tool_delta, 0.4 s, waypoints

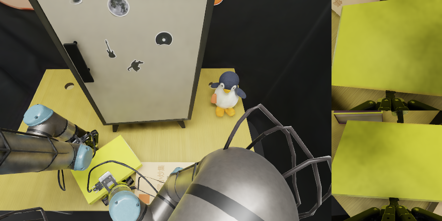R -203 819 157, -31 89 34, 74 0 67, 0. L -315 811 317, 31 95 1, -72 24 -65, 0. Camera 902, -1 85 53, 100 1 0

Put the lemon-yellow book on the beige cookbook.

R484516487499501504499 L526482511499502503499
